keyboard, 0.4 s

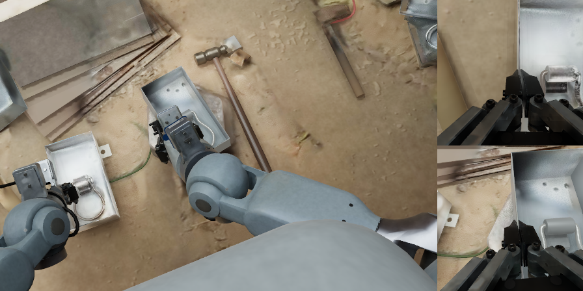R -110 1088 383, -36 73 58, 85 -1 53, 2. L -325 1152 271, -15 89 42, 94 0 34, 2. Camera 1189, 0 95 30, 100 0 0

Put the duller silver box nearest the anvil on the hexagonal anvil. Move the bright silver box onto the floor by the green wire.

R> a1 s1 z28 L> r1 z28
